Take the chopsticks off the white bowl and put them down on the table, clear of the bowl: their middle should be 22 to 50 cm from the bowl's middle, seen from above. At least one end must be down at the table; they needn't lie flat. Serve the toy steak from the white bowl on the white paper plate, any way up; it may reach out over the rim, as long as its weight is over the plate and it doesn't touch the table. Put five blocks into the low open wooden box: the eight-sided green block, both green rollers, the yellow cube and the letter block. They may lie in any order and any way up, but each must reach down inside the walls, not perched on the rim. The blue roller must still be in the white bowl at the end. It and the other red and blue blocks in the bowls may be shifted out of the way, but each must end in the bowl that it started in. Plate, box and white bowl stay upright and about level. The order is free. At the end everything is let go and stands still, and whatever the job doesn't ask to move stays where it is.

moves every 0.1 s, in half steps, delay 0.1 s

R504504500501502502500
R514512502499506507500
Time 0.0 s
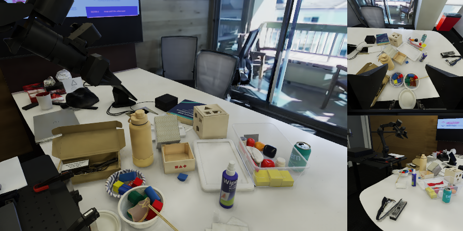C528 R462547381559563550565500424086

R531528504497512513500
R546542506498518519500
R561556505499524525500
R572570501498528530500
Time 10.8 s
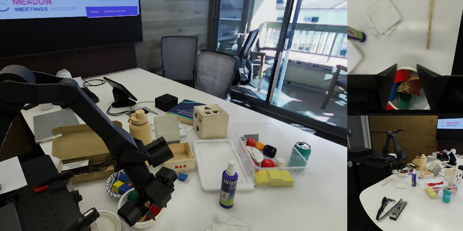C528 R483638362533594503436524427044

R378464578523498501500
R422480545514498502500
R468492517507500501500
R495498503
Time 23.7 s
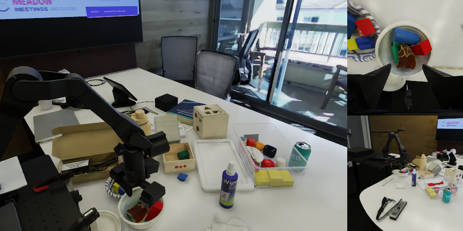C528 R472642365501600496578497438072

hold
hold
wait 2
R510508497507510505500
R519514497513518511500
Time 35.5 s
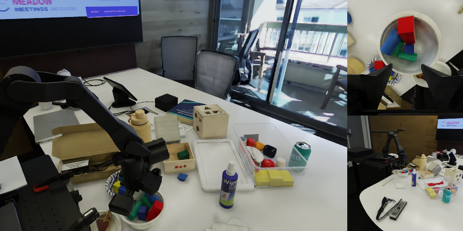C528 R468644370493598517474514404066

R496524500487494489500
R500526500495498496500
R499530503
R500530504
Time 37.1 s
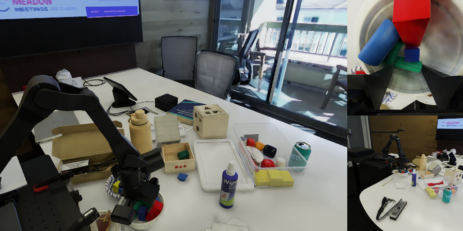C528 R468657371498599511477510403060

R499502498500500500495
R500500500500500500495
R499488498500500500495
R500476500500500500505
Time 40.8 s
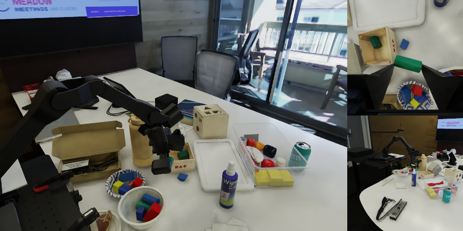C528 R498637414524593526507526404060

R531496612510486481500
R520498600511486483500
R511498587508488485500
R507496571507490487500
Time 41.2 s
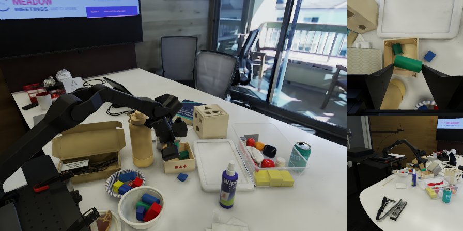C528 R501637432531589534518530406060

R502496553506492490500
R500500531503496494500
R501502511
hold
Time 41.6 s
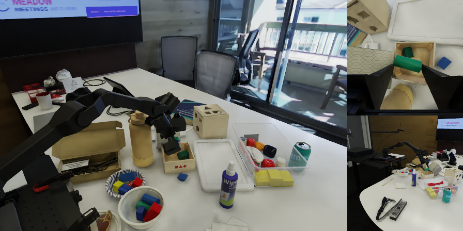C528 R502637439534586538523531408060

hold
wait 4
R499512503501502502500
R499522507504504503500
R499526512506504503500
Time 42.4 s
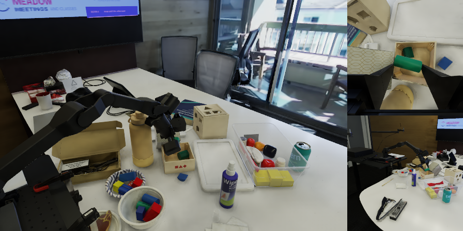C528 R502640439534586538520532408060

R499528512506504503500
R499530507505506504500
R499526507504506503500
R499526507505506502500
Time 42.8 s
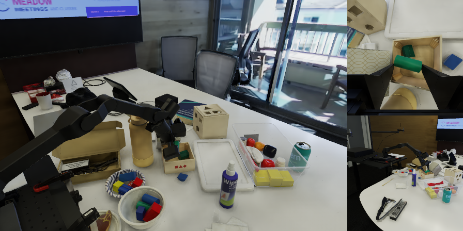C528 R501645440533586539516535408060

R500528504506506503500
R499526503505504504500
R500520500
R501512502
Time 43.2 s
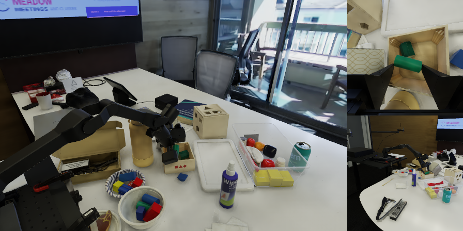C528 R501650441532586540513538408060

R501504502502500499514
R502500499502500499512
R498502501500500500507
R500500500500500500495
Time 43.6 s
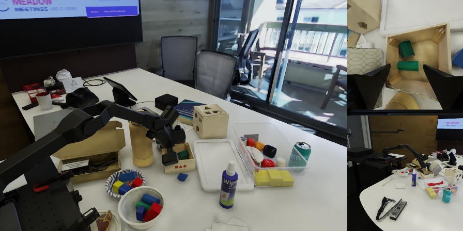C528 R501651441533585541513539409067

hold
hold
hold
hold
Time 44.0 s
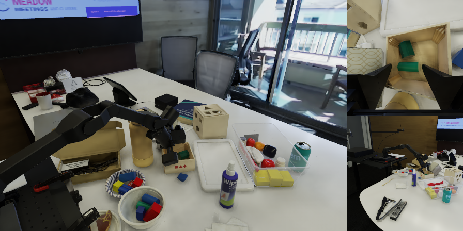C528 R501651441533585541513538409071

R499490498
R496480497
R500474496
R503470496
R501482497
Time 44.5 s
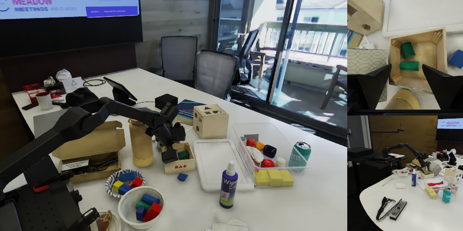C528 R501646440533585541513539409071

R506482495
R509482491
R508482494
R512480492500500500495
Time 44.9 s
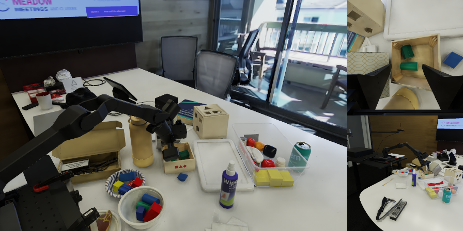C528 R503642439533585540512539409069

R512480489500500500495
R516478487
R512488492
R502496499
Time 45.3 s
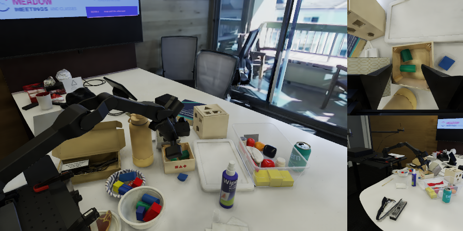C528 R506639437533585540512539409066

hold
hold
hold
hold
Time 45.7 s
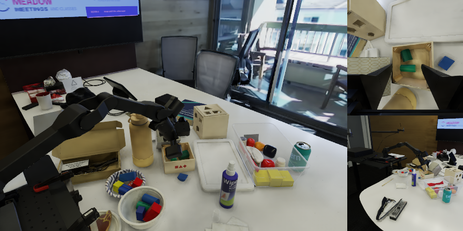C528 R505639437533585540512539409066

R500500496497498499500
R497502486494494497500
R495506469487488496500
R491514453478482496500
R487514439473478496500
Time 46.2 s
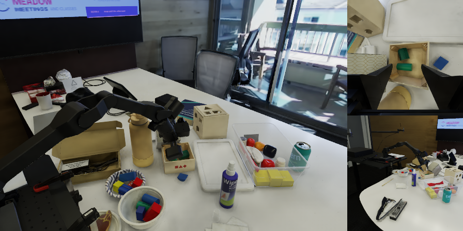C528 R504640430531589535522529407066

R481518424469474496500
R476518414467468497500
R470516407463464499500
R463516402462462501500
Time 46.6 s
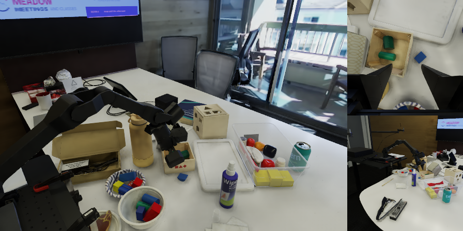C528 R499643415526594523541510409066

R457516399463460503500
R452512399464458505500
R450510400467458506500
R449508405469460509500
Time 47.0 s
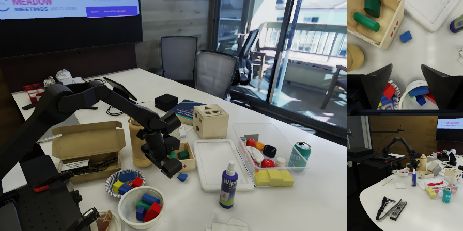C528 R489644393518598505568491427066

R449506414473464509500
R453502425478468509500
R462502439482474509500
R473500456488480506500
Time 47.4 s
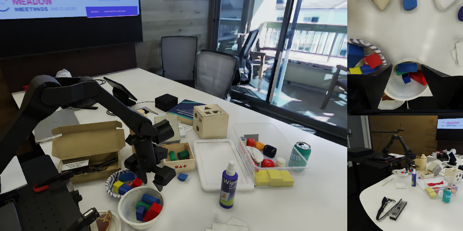C528 R481644380512599495581487443066

R482500473491488505500
R492500488496496502500
hold
hold
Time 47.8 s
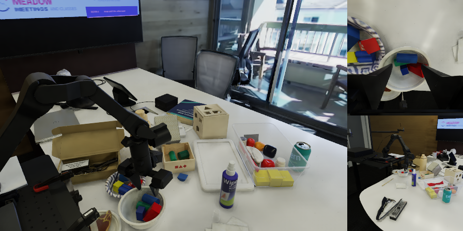C528 R479644377510599492585487448066

hold
hold
R502506499499498498500
R503512496497500495500
R503520496
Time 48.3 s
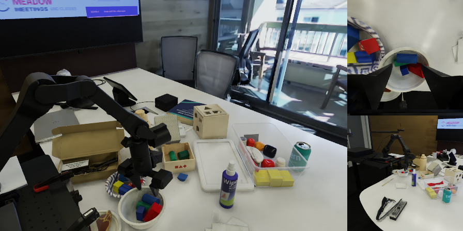C528 R479645377512599492584486448066

R503528496
R504530495
R504530498
R504524498
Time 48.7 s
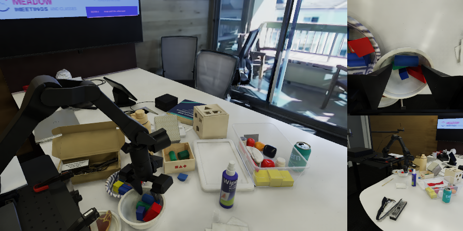C528 R480651376513599491584484448066

R502518499
R502514499
R501508502500498500495
R501502502500500500495
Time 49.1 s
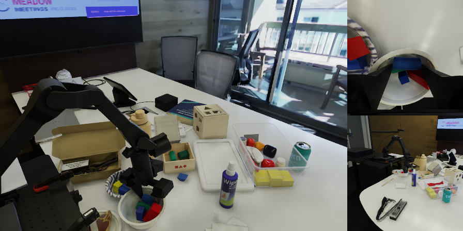C528 R480654376513599491584484448062

R501500502500500500490
R502500499500500500490
R502500499500500500490
R500500500500500500490
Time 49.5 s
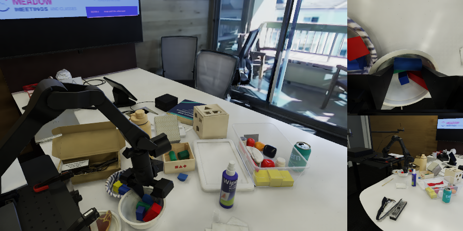C528 R480653376513599491584485449055

R500500500500500500490
R500500500500500500495
R500500500500500500495
R500488500500500500495
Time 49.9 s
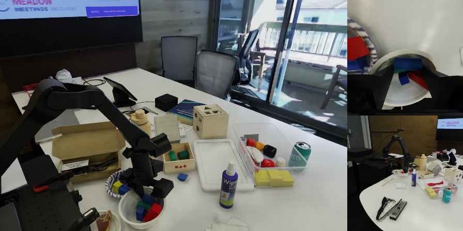C528 R480654376513599491584485449055

R498476501500500500505
R499480503
R501480502
R502476504
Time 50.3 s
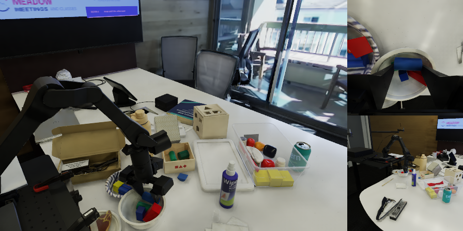C528 R480650376512599491585485449055

R503470505
R503468505
R501468506
R501468506
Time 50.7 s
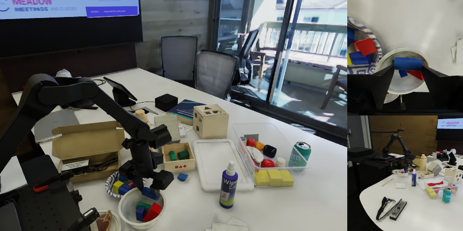C528 R480644377512599491585485449055

R502470508
R502480504
R503492501
hold
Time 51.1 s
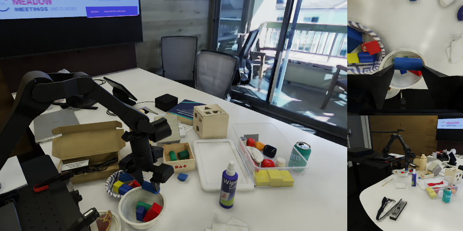C528 R480640378513599491585485449055

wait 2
R493498490500500509500
R484496481499502521500
R481496476499502525500
R485498483498502519500
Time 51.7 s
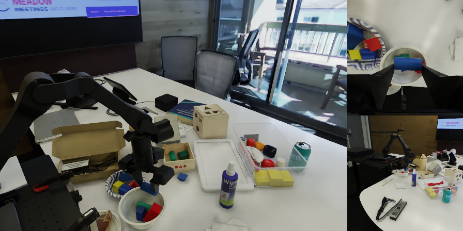C528 R478639375502600490585494447055

R485498483500500518500
R483496480499502521500
R481494476499502525500
R486496482498502519500
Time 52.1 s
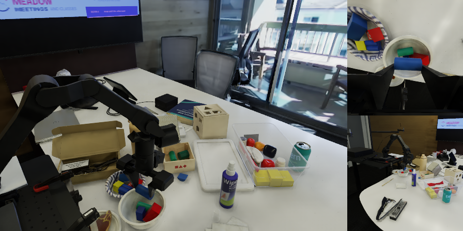C528 R475639371488599490584505446055

R485496485498500519500
R484496481499502521500
R482494478499502523500
R485496481498502519500
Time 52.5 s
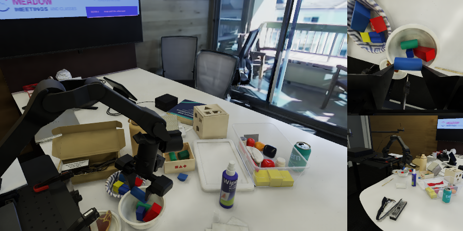C528 R471638367473596489582517445055

R486496482498500517500
R483496480499502521500
R482496478499502525500
R485496483500502518500
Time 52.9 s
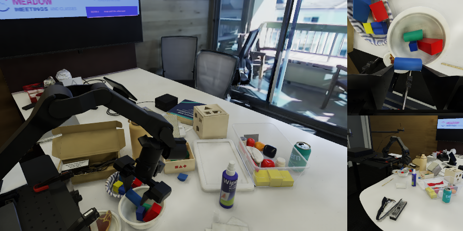C528 R469637363460591489578527444055

R495510494499500507500
R500524500
R503530501
R502530499
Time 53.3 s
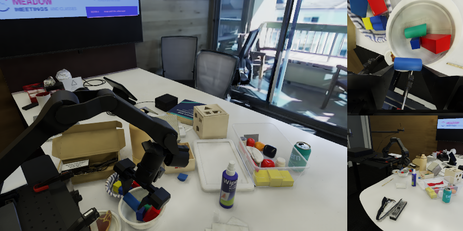C528 R468640363457590489577530444055

R501526502
R500526500
R502528499
R502532499
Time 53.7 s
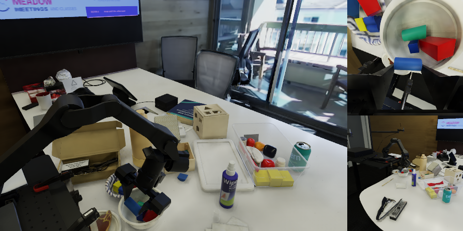C528 R468646363457590489577530444055

R502530499
R503526501
R503518501
R500512500
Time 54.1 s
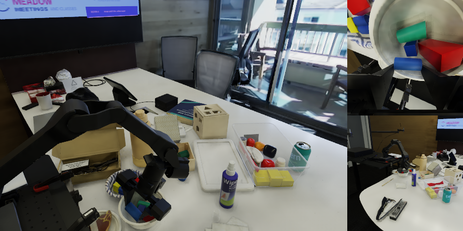C528 R468651363457590489577530444055

R500506500500500500514
R500504500500500500511
R500500500500500500506
R500500500500500500495
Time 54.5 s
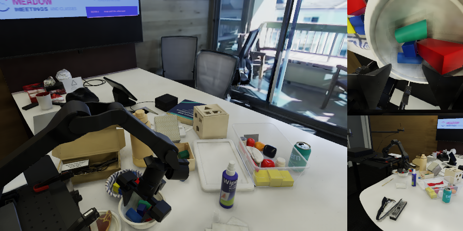C528 R468652363457590489577530444061

hold
hold
hold
hold
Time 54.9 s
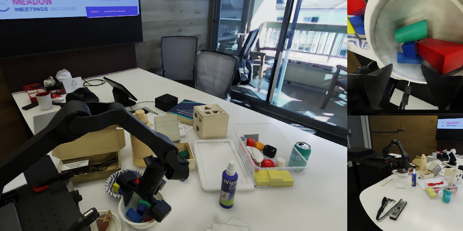C528 R468652363457590489577530444066

R503490501
R505480502
R503474501
R497470499
R496474500
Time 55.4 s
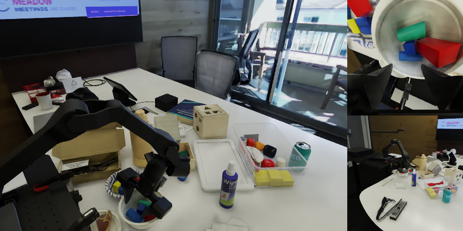C528 R469647363457590489577530444066

R490476498
R486476498
R486474498
R490484498
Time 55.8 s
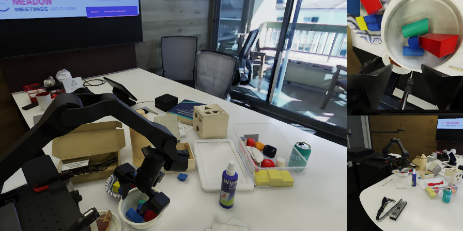C528 R467642363457590489578530444066

R495494498
hold
hold
hold
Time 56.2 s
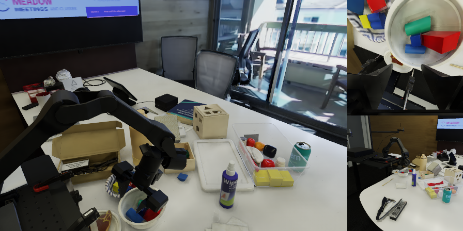C528 R466641362457590489578530444066

hold
R513506516501490488500
R538520552500470462500
R558524587501456441500
R551516582502462447500
R524504542501482475500
